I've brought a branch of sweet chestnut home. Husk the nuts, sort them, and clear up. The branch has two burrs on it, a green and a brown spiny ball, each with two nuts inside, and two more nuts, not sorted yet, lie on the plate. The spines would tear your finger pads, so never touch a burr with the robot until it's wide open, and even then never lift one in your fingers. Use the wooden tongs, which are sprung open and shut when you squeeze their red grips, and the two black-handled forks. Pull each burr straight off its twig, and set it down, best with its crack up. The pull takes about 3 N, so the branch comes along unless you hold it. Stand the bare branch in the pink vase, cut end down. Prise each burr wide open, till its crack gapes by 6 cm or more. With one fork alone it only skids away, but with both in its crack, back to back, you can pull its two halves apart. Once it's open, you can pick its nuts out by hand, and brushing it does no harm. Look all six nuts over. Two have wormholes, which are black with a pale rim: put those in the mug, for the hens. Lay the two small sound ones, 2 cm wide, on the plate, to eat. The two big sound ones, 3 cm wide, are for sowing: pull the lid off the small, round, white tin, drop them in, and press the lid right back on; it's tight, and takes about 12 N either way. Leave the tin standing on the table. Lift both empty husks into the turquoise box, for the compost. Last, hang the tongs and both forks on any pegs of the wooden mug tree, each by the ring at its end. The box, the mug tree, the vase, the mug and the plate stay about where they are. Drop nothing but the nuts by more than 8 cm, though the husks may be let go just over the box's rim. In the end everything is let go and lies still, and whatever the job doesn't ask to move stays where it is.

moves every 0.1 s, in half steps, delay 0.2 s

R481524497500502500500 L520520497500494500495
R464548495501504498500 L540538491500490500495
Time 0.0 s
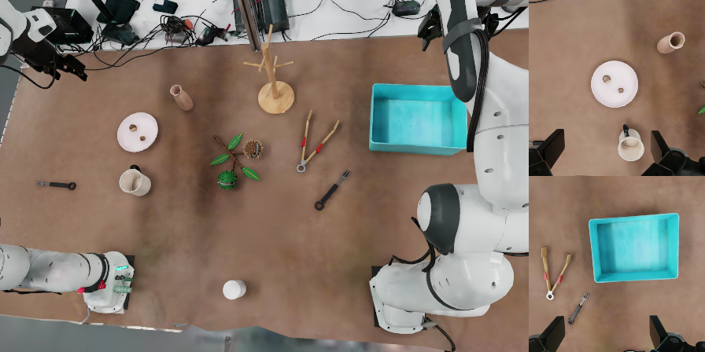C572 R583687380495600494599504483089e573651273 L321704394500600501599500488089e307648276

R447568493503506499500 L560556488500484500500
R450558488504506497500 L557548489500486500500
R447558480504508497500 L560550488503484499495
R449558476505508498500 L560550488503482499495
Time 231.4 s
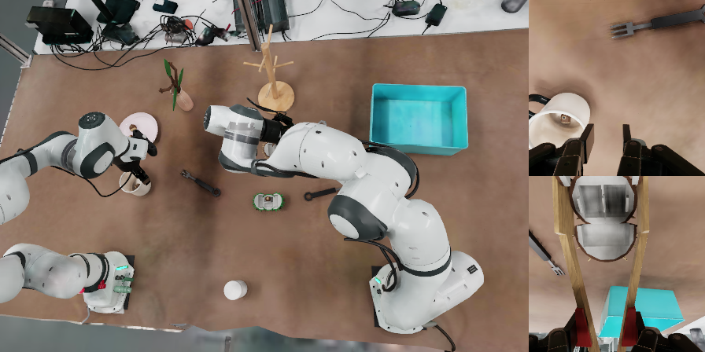C572 R497766362571570506492500600058e533672290 L352775331496598480575490435034e309644254

R594472501 L598504494504478502500
R579478500 L581504496503482504500
R582478502498496504490 L583504496503482504500
R587478502 L588504496504480502500
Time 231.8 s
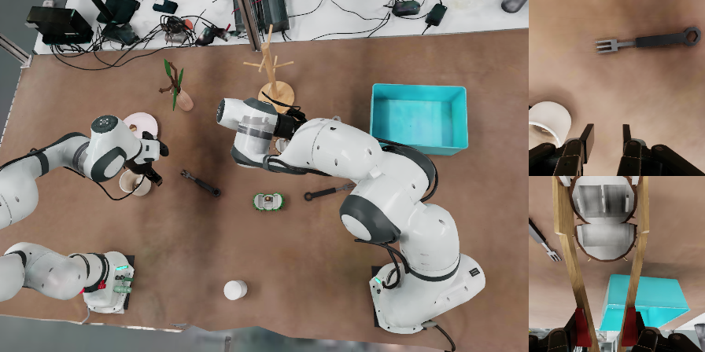C572 R507763364572570505493500600058e538668288 L362775329497598482580491440034e311644256

R595476504500496504490 L599504495504478502500
R580482503500496504490 L583502496504484502500
R582480502 L586504495504482502500
R586480504498496504490 L590504495504480502500
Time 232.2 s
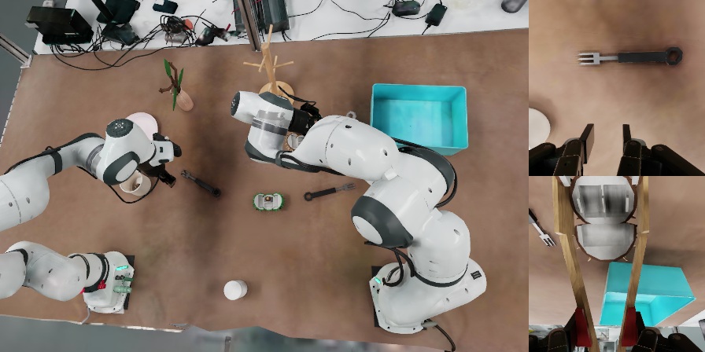C572 R518759365572570503495500600058e543663285 L373776328498599484584493446034e314645259

R595480504 L599504495504478502500
R578484502498496504490 L582504497504484502500
R581486504500496504490 L585504496504484502500
R586484504500496504490 L587506497504482505500
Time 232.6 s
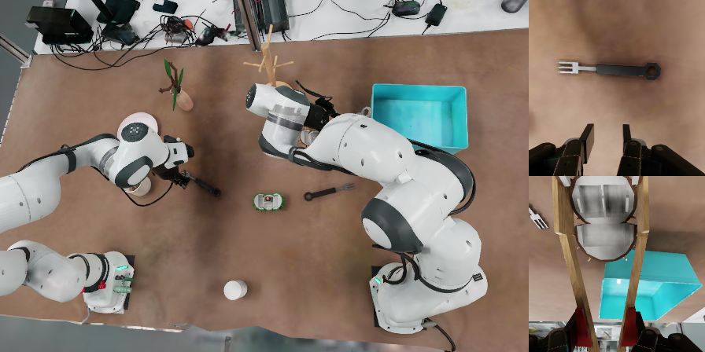C572 R531756367572570501497501600058e549659282 L387777325500599486588494454034e318646263

R594484505500496504490 L596506497506480505500
R579486504500494504490 L578504502506484505500
R583486504500494504490 L581506504506484505500
R585486505501494503490 L585506505508484506500
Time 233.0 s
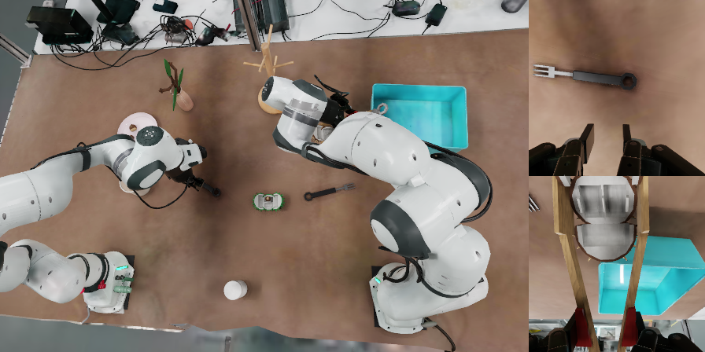C572 R542754369571570500500501600058e553656279 L399777323501599487592494461034e321647267

R595486508501494503490 L595508504509482505500
R580488507501492503490 L580506503509484505500
R583488509500492500490 L582508502507484504500
R589488510500492500490 L586508504508482506500
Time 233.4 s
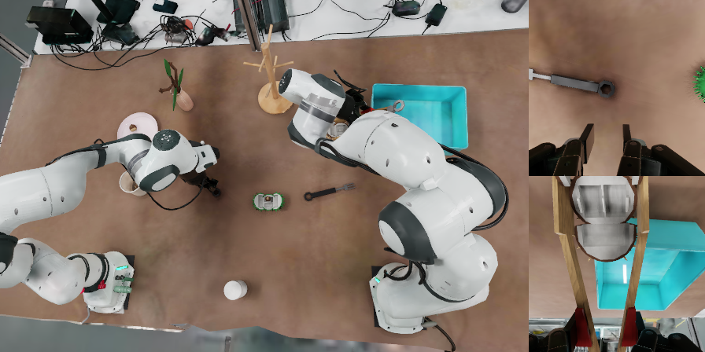C572 R552753370571571498502501600058e556654277 L409778322501599489594495467034e325649271

R599488513503492499490 L597508505509482505500
R582490511502492501490 L580506505509484505500
R585490510502492501490 L584508503508484506500
R588490512500492500490 L588508504508482506500
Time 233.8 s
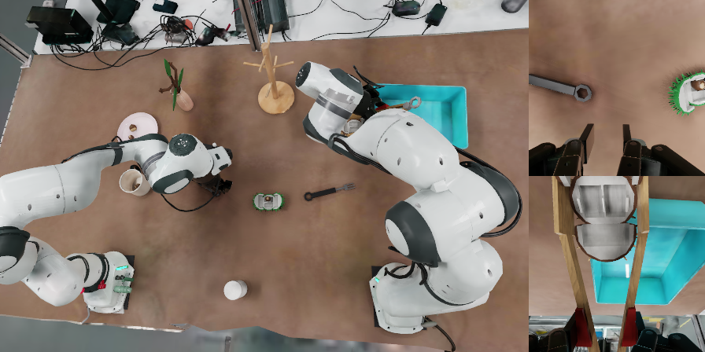C572 R563752371570571496504501600058e559652275 L421779320502600491597496474034e330652275

R596490514501492498490 L597508505510480507500
R579492512501490498490 L578506506508484506500
R582494511502492501490 L578508506507484508500
R587494511502492501490 L577508508509482509500
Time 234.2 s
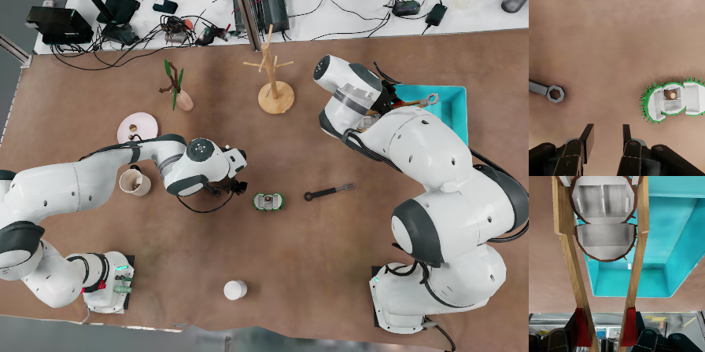C572 R575751373570571495507501600058e561652274 L434779318503600493598496482034e336655279

R596492514502492501490 L588508509511480510500
R580494510501490498490 L571506510509484509500
R583496509501490498490 L567514510509486509500
R585498510500492500490 L561522513511486510500
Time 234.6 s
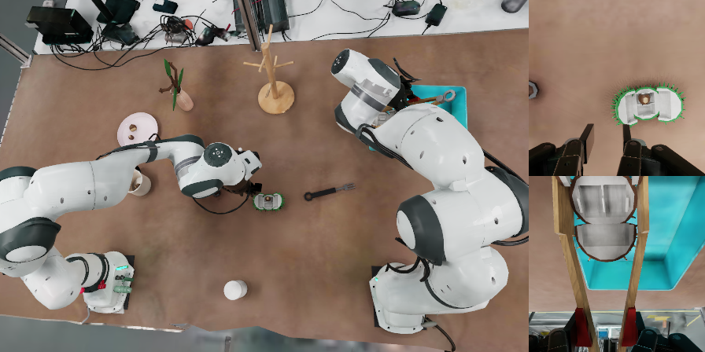C572 R587751375570571494509501600058e564651274 L446780316504600495599496489034e343660282

R593500512500492500490 L562528516511484510500
R576498510500492500490 L548524516511488510500
R579502512500492500490 L535538516509490509500
R583504513500492500490 L522550518509492509500
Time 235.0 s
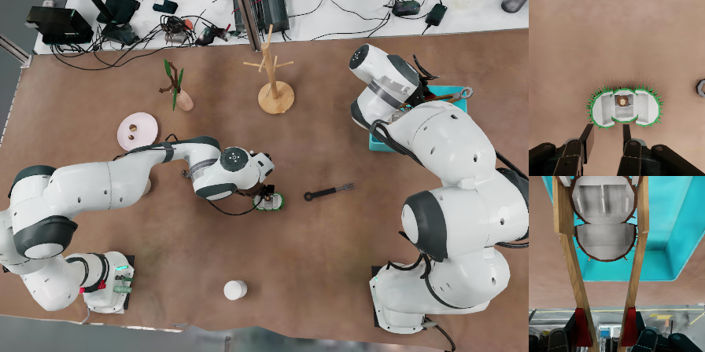C572 R599751377570571492510500599058e567651274 L455783314503600496600497495034e350665284

R592508518500492500490 L516560522509492509500
R577508517500492500490 L513548522510494507500
R580514519498492499490 L513530522511496505500
R583516522498492499490 L514512521512496504500
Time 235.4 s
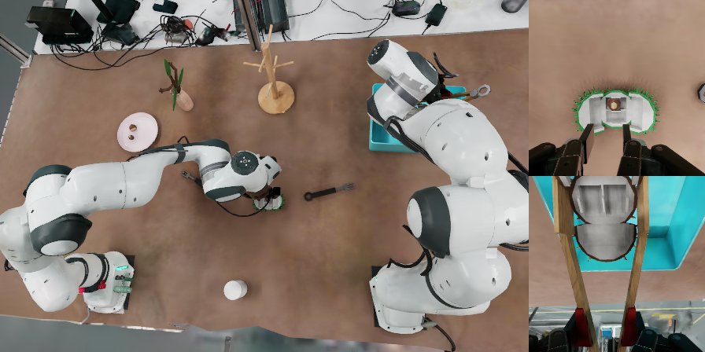C572 R611751378570571492512500599058e569651275 L458790314501600496600499498034e354670286

R588516525498492499490 L511500522512498504500
R594522531498494499490 L510496521513498502500
R596528531498494499490 L507498522512498504500
R582538533498492499490 L505500521512498504500
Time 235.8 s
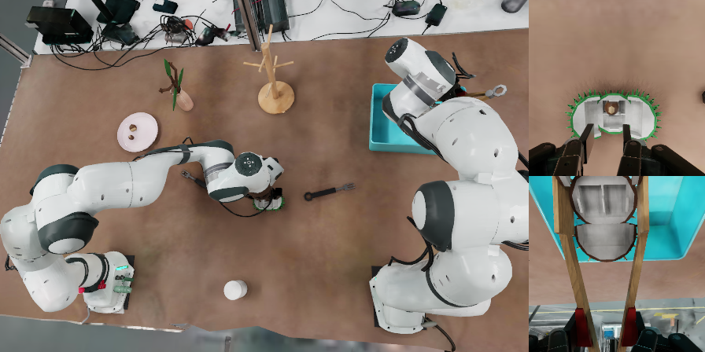C572 R624753378569571490514500599058e572653277 L459793314501600496600499498034e356672287

R568546530499492497490 L505500521510498503500
R543554526499490497490 L505500521510498503500
R526560524499490497490 L506500519510498503500
R514562521501492498490 L504500518510498503500
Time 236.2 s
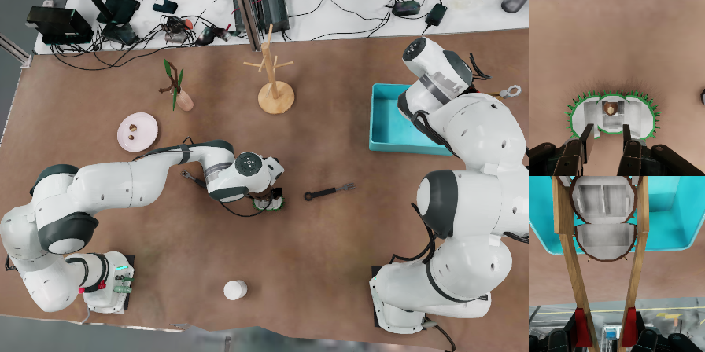C572 R634759380569571489515501599058e575655281 L459793314501600496600499498034e356672287

R511564519503494499490 L504500518510498503500
R511560519504494497490 L504500518510498503500
R513554518504494497490 L504500518510498503500
R513544518504494497490 L504500518510498503500
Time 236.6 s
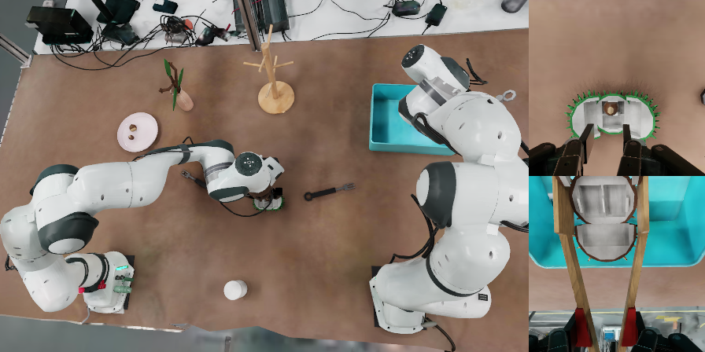C572 R634767380569572489514502599058e576658285 L459793314501600496600499498034e356672287

R514530516504494497490 L505500516510498503500
R511522517504494497490 L504500509507498504500
R511520517504492497490 L504502506
R511520517504492497490 L500502504
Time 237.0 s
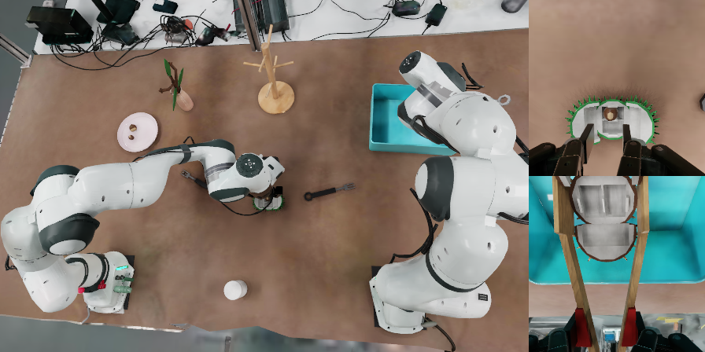C572 R634774380569571489514502599058e576660288 L459793316500600500600500499034e357672286

R512522515504492497490 L498502504
R511524514504494497490 L495500504
R511524514504494497490 L496500503
R511518514503494499490 L496500503
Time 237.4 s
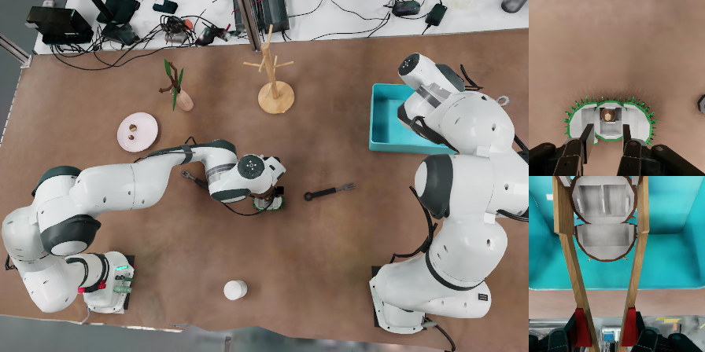C572 R634776381569571489514502599058e577661289 L460793316500600500600500499034e357673286

R511512514503494499490 L496500503
R511506514504494497490 L496500503
R511504514505494498490 L496500503
R511504514505494498490 L496500503
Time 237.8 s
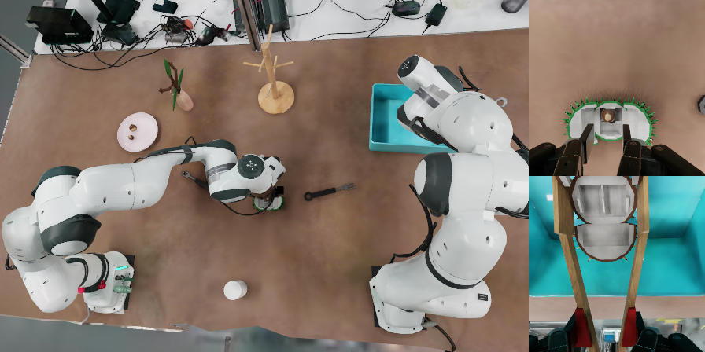C572 R634778381569571489514502599058e577662290 L460793316500600500600500499034e357673286

R511504514504492497490 L496500500
R509504514503492499490 L496500500
R509504514503492499490
R510504512503494499490
